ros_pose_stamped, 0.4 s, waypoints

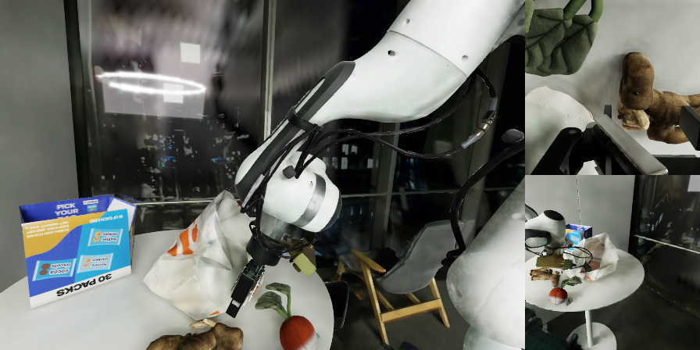R 398 169 98, 19 36 -91, -60 78 18, 66. Camera 1 459 452, 75 -65 -15, -65 -76 5
pose: {position: {x: 0.3980, y: 0.1691, z: 0.0980}, orientation: {x: -0.299, y: 0.931, z: 0.148, w: 0.150}}
gripper: {position: 0.0661}

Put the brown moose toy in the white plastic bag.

pose: {position: {x: 0.4058, y: 0.1915, z: 0.0285}, orientation: {x: -0.316, y: 0.926, z: 0.148, w: 0.143}}
gripper: {position: 0.0516}
